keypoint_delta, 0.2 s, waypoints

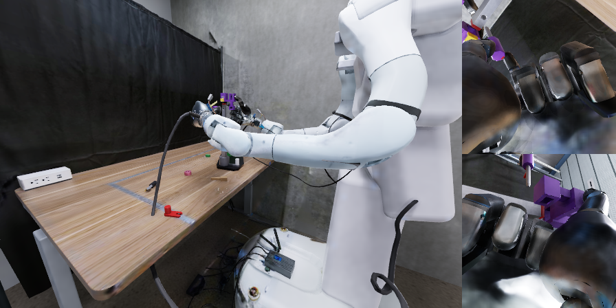R -8 -41 827, -52 -50 -69, 83 -10 -56, 66, tips -31 -124 247, -30 -206 247, -5 -143 145, 21 -138 143, 37 -147 131. L -71 -6 748, 38 0 92, -92 0 38, 12, tips -39 155 227, -40 180 226, -20 155 132, 0 156 130, 15 166 116. Camera 294, 0 26 97, 100 0 0

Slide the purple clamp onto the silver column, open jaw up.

R499504499537496476465505525t500500500i500500500m500500500r500500500l500500500 L500500500512500495489500505t500500500i500500500r500500500
